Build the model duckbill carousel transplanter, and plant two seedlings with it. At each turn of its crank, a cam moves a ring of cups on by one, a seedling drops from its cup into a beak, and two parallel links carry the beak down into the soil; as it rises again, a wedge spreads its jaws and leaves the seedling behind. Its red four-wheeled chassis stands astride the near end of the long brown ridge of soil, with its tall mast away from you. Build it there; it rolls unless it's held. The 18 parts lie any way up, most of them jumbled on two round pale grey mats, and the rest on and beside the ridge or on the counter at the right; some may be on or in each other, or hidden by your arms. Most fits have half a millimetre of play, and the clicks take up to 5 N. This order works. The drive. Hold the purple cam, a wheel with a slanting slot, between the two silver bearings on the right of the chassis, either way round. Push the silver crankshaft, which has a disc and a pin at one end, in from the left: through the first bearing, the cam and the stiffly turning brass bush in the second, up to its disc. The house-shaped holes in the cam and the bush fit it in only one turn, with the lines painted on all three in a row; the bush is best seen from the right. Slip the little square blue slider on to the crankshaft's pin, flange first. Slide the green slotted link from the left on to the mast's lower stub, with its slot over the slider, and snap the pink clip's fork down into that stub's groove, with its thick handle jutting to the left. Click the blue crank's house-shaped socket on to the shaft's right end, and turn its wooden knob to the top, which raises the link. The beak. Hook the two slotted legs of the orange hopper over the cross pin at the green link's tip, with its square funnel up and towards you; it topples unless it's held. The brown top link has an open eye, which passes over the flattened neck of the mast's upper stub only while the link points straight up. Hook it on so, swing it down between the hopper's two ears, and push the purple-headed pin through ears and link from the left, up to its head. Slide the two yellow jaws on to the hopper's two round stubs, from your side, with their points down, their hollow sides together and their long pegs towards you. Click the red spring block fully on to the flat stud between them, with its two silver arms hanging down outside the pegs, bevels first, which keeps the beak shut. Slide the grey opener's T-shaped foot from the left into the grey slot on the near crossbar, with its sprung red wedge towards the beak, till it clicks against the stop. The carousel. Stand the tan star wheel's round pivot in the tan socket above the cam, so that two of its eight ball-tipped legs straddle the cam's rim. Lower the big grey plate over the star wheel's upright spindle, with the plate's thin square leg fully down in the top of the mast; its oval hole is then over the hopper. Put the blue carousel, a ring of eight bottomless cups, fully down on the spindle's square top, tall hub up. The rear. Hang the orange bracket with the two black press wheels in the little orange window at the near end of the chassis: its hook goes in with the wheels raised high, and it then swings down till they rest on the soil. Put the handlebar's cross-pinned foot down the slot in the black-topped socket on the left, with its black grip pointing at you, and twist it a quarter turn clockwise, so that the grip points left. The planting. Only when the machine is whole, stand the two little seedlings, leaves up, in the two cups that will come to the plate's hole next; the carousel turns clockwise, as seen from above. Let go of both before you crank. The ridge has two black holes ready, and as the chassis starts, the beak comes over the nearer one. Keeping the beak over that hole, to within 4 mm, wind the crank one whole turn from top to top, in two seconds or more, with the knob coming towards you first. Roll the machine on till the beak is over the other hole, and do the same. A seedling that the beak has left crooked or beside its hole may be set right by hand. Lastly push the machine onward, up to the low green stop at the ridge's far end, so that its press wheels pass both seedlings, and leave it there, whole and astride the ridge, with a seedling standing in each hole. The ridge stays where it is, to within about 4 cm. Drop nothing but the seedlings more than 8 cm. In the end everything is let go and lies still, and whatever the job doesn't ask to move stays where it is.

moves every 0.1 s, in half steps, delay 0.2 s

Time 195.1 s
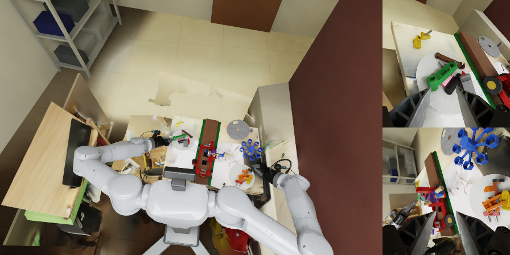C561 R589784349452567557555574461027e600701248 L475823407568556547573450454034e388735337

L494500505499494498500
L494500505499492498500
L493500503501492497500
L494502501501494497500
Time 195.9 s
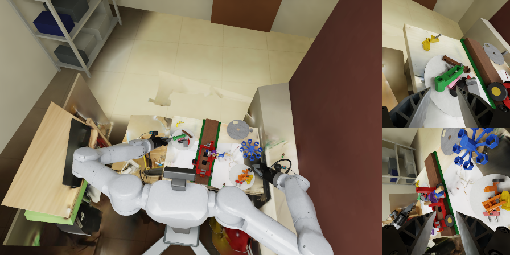C561 R589784349452567557555574461027e600701248 L472824408565555553576448461034e387736335

L493500503501494497500
L495500502
hold
hold
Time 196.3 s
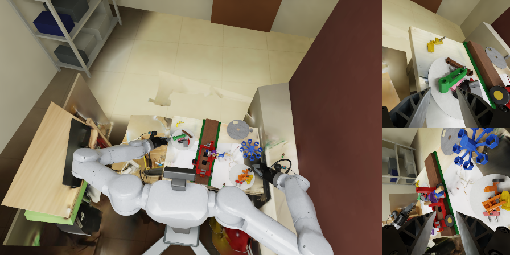C561 R589784349452567557555574461027e600701248 L471824409563554555577447464034e387736335

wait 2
L507504506
L513508510500498500500
L516510511
L515510509503498501500
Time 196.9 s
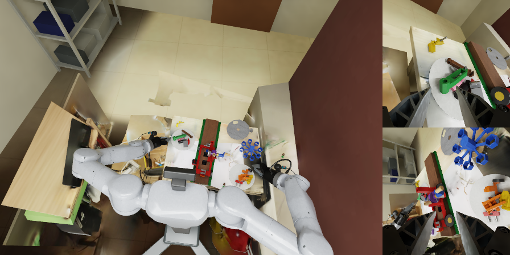C561 R589784349452567557555574461027e600701248 L471825410563554556577447464034e387736335

L512510508
L513510505
L510508508
L510506508
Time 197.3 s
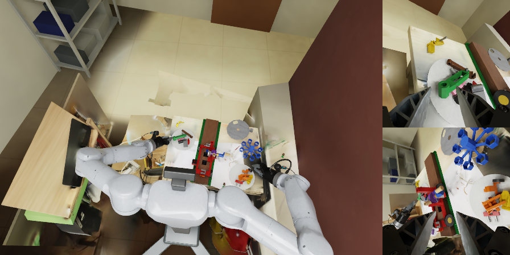C561 R589784349452567557555574461027e600701248 L474827411562553557578448465034e390738337

L510506507
L507506506
L507506506
L509504505
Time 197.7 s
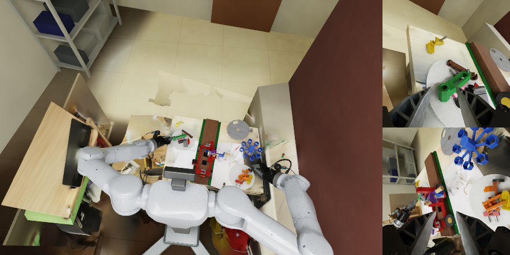C561 R589784349452567557555574461027e600701248 L475828413562553557578448465034e391740338

L509504505
L507504506
L506504504
L508502503
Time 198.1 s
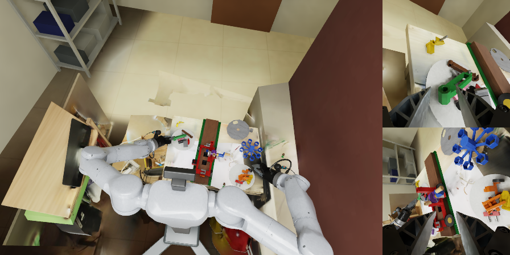C561 R589784349452567557555574461027e600701248 L476829414562553558578448465034e392740339

L509504505
L509504505
L509504505
L509504505
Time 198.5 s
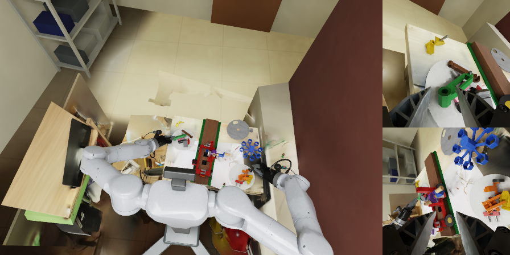C561 R589784349452567557555574461027e600701248 L477830414562553558578448465034e393741340

L506504504
L504502500
hold
L503500501501500502466
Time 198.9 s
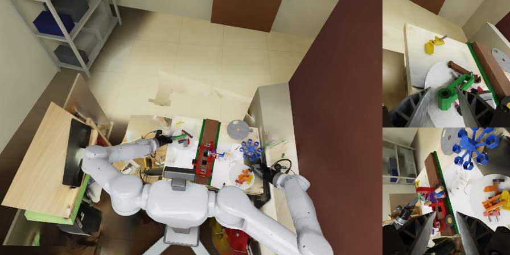C561 R589784349452567557555574461027e600701248 L478830415562553558578448465034e394742341

L503500501501500502466
L504498500500500500480
L504498498500500500482
L502498499500500500482
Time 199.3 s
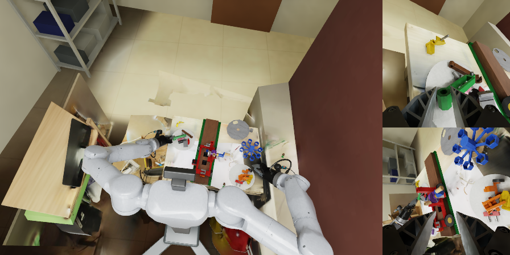C561 R589784349452567557555574461027e600701248 L478831415561554558578448465019e394742341

L501500502500500500482
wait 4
R493502503500498504500 L499488498
R485502507501496508500 L499476498
R482504508501496508500 L499468498
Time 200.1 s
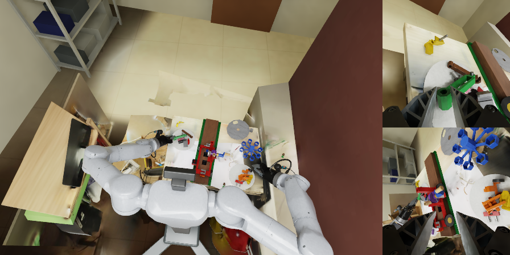C561 R588784349451566557555574461027e600701249 L478830415562554558578448465019e394742341

R484504507503496507500 L500468500
R487502506502496505500 L500476500
R488504508501496508500e511496519 L508480494504504498490
R481502511502496510500e513496525 L515480489505508498490
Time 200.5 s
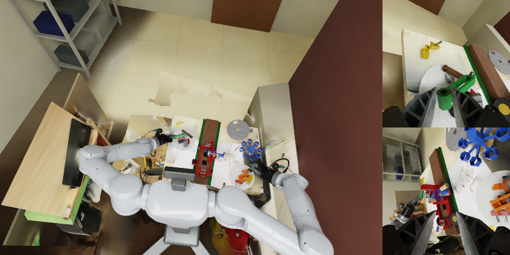C561 R585785350446563556552577463027e602703251 L478825415562554558578448465019e392739340

R477508508502494510500 L518480486507510497490
R477506508503494512500 L517482484507510497490
R480508509502494510500 L516482482505510498490
R484506507501496508500 L514486487505508498490
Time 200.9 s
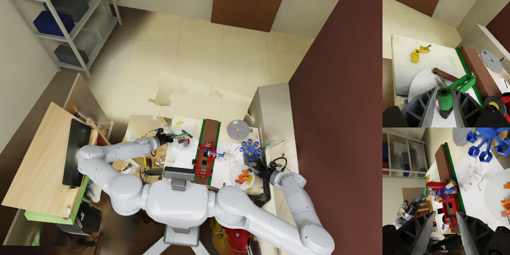C561 R581785352440557556547582467027e604703255 L481821413566550556575449458019e391738340

R480504509501494508500 L514486487505510498490
R477502508502494510500 L517488484505512498490
R474502510501492513500 L519486483507512497490
R474504510501492513500 L519486483507510497490
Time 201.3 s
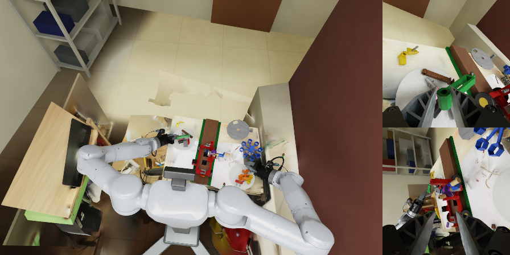C561 R577786354434552554543585470027e606705258 L485818410571547553571449451019e391737339

R474504510503492512500 L520486482505510496490
R481504506501496508500e509502525 L516488486503508497490
R483504506501496508500e509502525 L514488487505508498490
R477504504500492509500 L519486483507512497490
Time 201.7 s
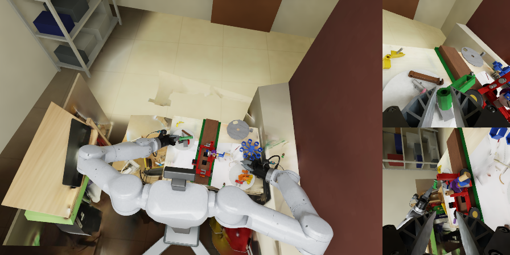C561 R572786356428546552537589473027e608708263 L489815407575543550566450444019e391737339

R474506505500492511500 L520486482507512497490
R475504507500492511500 L521486484507510497490
R476506504499492512500 L524484480506512495490
R482504504500494509500 L517488484503510497490
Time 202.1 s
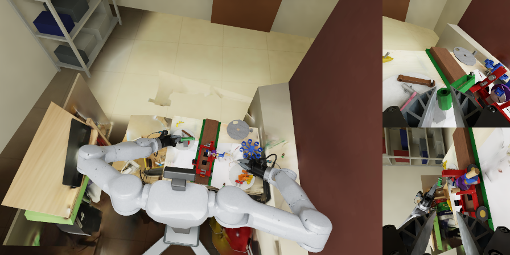C561 R569786357423540550532591476027e610709267 L491812405579539547561452437019e391737339

R481504502499494507500 L516490486504508498490
R479502503500492509500 L519488483507510497490
R476502504499490512500 L524484480507512497490
R476504504499492512500 L522486481507512497490
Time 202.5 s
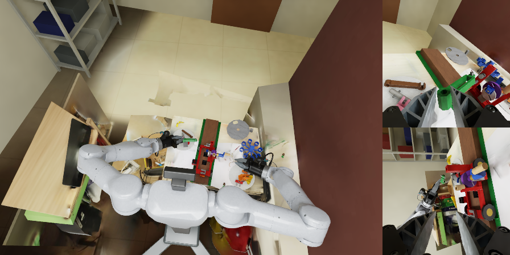C561 R564786358418534545527594477027e611712272 L495809402583535542555453431019e391737340

R475504503500492511500 L524484480506512495490
R481504502499494507500 L516490486503508497490
R483504501499492507500 L516490486505510498490
R481500502498492510500 L519486483507512497490
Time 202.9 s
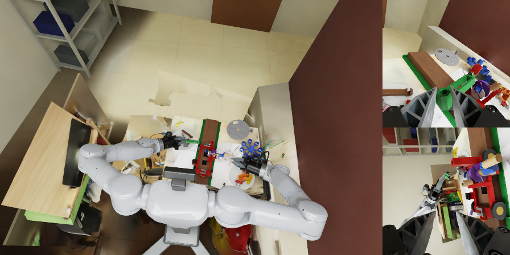C561 R560786359413528541521596479027e612715277 L499806399587531537548455424019e392737341

R477502504498490510500 L521486484507512497490
R477500504498490510500 L521486484507510497490
R477502504498490510500 L521486484507510497490
R483502501499494507500 L516490486504508498490
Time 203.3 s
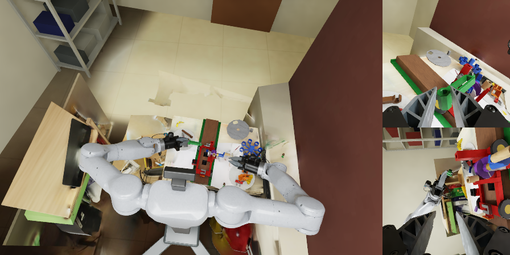C561 R556786360409523535516597479027e613717281 L503803396591527532541458419019e393737342

R485502500497492508500 L516488486504510498490
R485500500497490508500 L519486483505512498490
R482500504497490508500 L520486482507512497490e504508500
R480498505497490508500 L520486482506512495490e504510500
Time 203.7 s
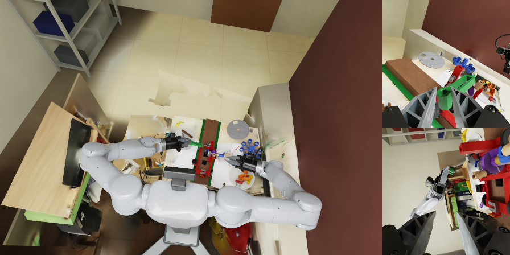C561 R553786360406517530511597479027e613720285 L507801393593525527535461415019e394737343

R480498505497490508500 L521486484506510495490
R486498504499492507500 L515490489505508498490
R489498505498492505500 L517488488505508498490
R489496505496490506500 L518486487507510497490
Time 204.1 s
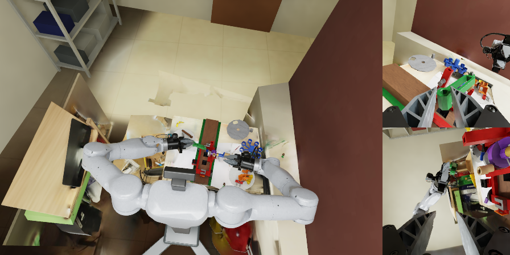C561 R549785361403513523507597478027e612723290 L510798389596521520527464410019e395738343

R486492508496488506500 L521482484506512495490
R487492510496488506500 L520482487507512497490
R486492508499488507500 L522482486507512497490
R490496507500492504500 L516486491505508498490
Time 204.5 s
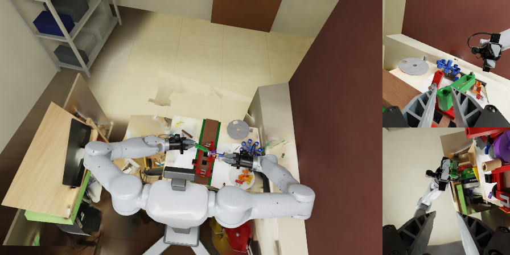C561 R547785362402509515505597475027e612725294 L514796386597518514519468407019e396739345

R494498505 L516488491505508498490
L518486487507510497490
L520484487506510495490
L518484487506510495490
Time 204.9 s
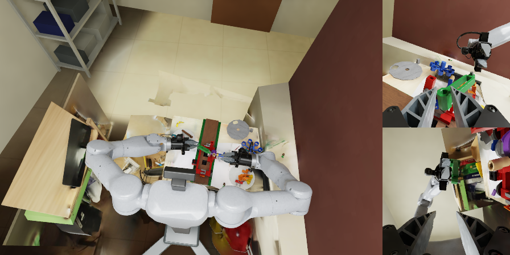C561 R545784362401506511504597475027e611727298 L517793384598516508512471405019e398739346

L517486488507508497490
Re500490511 L513488490505508498490
Re500488511 L511490491504506498490
R502498504 L511490495504506498490
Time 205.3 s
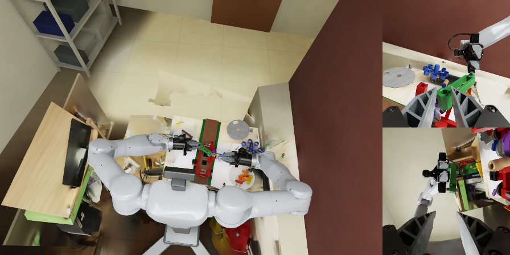C561 R545784362401506511503597475027e611727298 L521791381599513502505475403019e400739348

L512490492504506498490
R501504497 L510490493505504498490
L510492493503504497490
L510492493503504497490
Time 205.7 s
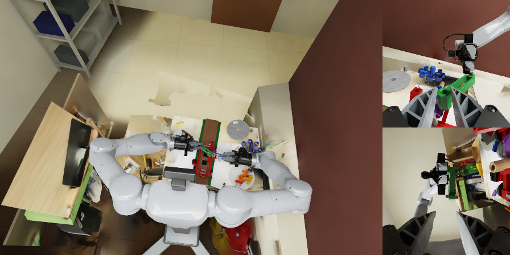C561 R545784363401506511504597475027e611726299 L523789380599513498501478402019e401739349

L508494494504504498490
L506494495
L507494497502504499490
Re500488509 L506494495
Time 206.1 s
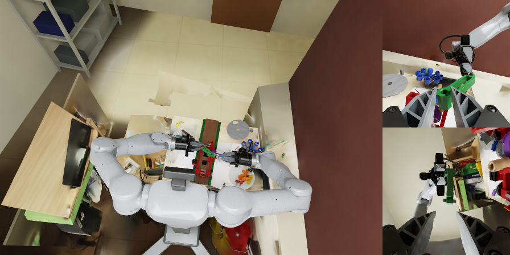C561 R545784363401506511504597475027e611726299 L524788378599511496498480402019e402739350

Re500488511 L505494498502504499490
L505496496
L505496498502502499490
R500504496 L505496498
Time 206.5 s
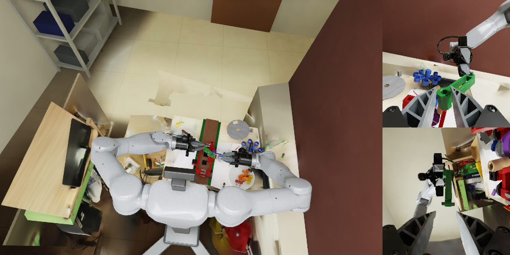C561 R545784363401506511504597475027e611725301 L525787377599511494496481402019e403739350

L505496498502502499490
L505496496504504498490
L505494496
L504494498
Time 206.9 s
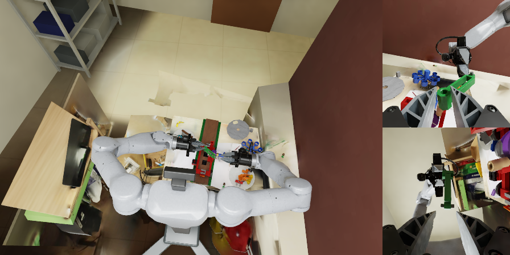C561 R545784363401507511504597475027e611724301 L526787377599511492494482402019e403739351

Re499488512 L505494498502502499490
Re499488512 L506496495
L505496496502504499490
L504496498
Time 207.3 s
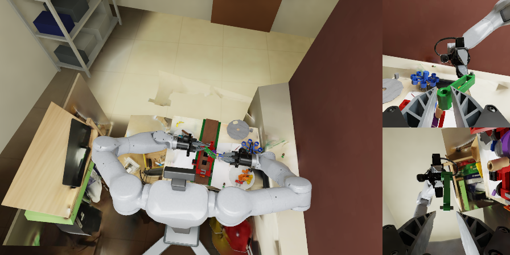C561 R545784362401506511503597475027e611724302 L527786376599510491493483402019e404739351

R501504497 L501498502
hold
hold
hold
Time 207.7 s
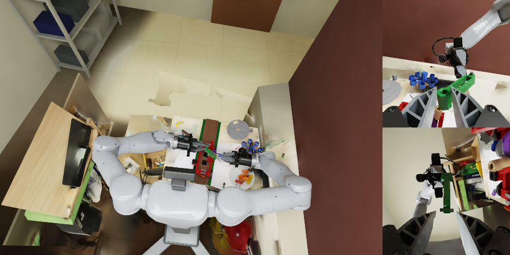C561 R545784362401506511504597475027e611723302 L527786376599510490491484402019e404739351

hold
hold
R494500501
R487500501
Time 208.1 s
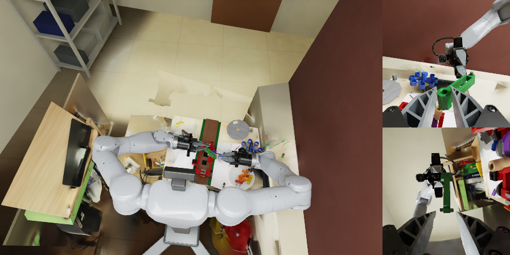C561 R545784363401506511504597475027e611723302 L527785376599510490491484402019e404739351

R485502500
R485502500
R487502499503498501500
R488502499
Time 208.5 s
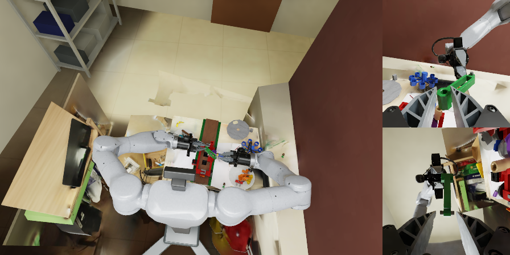C561 R543784363401506511503597475027e611723303 L527785376599510490491484402019e404739351

R488504499
R491504500e498490514
R490502498e497490517
R491498500
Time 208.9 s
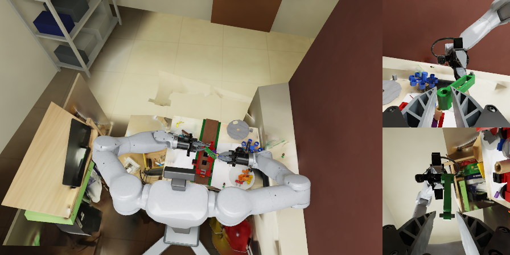C561 R541784363401506511503597476027e610723304 L527785376599510490491484402019e404739351

R492498501
R494502501
R493502499
R493502499
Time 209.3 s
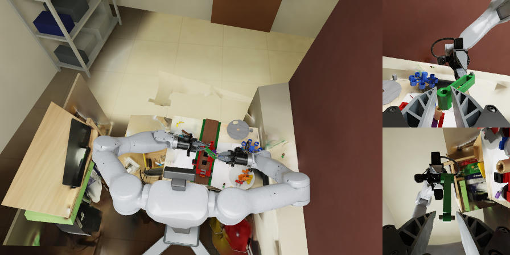C561 R540784364401506511503597476027e610722306 L527785376599510490491484402019e404739351

R493502499
R493502499
R492502497e498490514
R493502499e496488515
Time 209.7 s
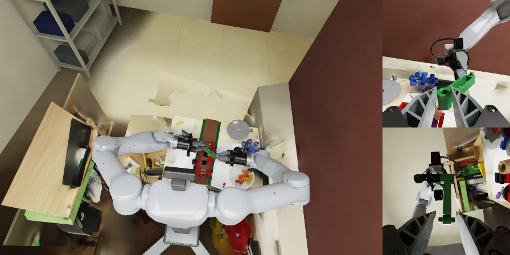C561 R539784364401506511503597476027e610722306 L527785376599510490491484402019e404739351

R493498499
R494498501
R496500500
R497502499
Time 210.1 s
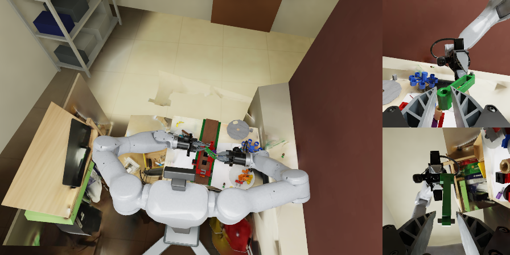C561 R538784364401506511503597476027e609721308 L527785376599510490491484402019e404739351

hold
R497500499502500499473
R497500499502500499473
R499500498500500500486
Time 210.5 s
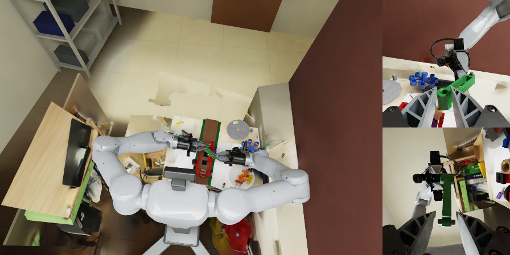C561 R537784364401506511503597477021e609721308 L527785376599510490491484402019e404739351

R500500500500500500489
R500500500500500500489
R500500500500500500489
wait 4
L500500500500500500514
L500500500500500500512
L500500500500498500509
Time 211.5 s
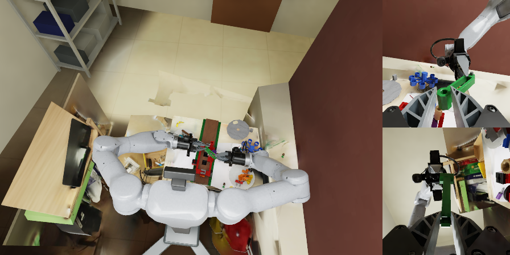C561 R537785364401506511503597477012e609721308 L527785376599510490491484402019e404739351

hold
hold
hold
hold
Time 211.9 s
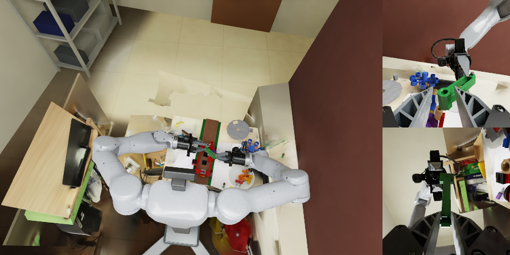C561 R537785364401506511503597477012e609721308 L527785376599510490492484402029e404739351

hold
L494500501
L486500502
L483498501
L485498500
L487498501
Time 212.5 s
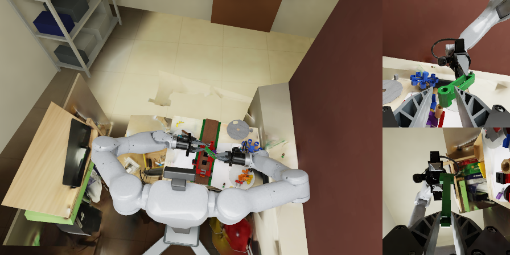C561 R537785364401506511503597477012e609721308 L526785376599510491492484402029e403738351

L490498502
L489498500
L489498500
L489500500
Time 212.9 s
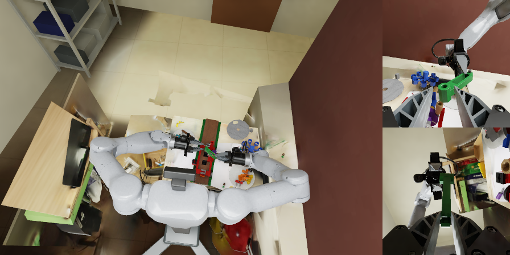C561 R537785364401506511503597477012e609721308 L523785376599510491492484402029e401738350

L490500502
L492500501
L492500501
L490500502
